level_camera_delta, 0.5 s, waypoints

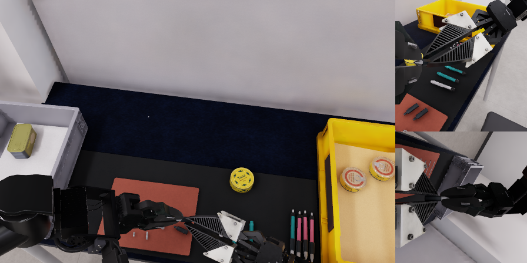R -13 808 278, -88 11 46, 32 -57 76, 12. L -52 788 280, 75 65 16, -61 76 -24, 9. Camera 1001, 0 83 55, 100 0 0

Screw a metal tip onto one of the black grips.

R501500502500500500488 L503500503562553513491
